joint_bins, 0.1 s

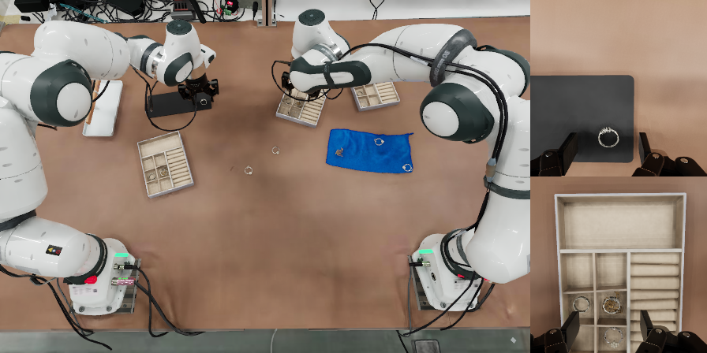R joints 30 43 7 -89 -7 132 61, 569 -109 54, 0 0 -100, -36 -93 0, 68. L joints -15 39 -11 -104 12 142 -42, 585 252 16, 0 0 -100, 15 -99 0, 67. Camera -113 14 1035, 35 1 -93, -1 -100 -1

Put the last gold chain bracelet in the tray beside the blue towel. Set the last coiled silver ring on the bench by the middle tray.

126 115 129 107 129 136 123 194 128 128 128 128 128 128 128 194
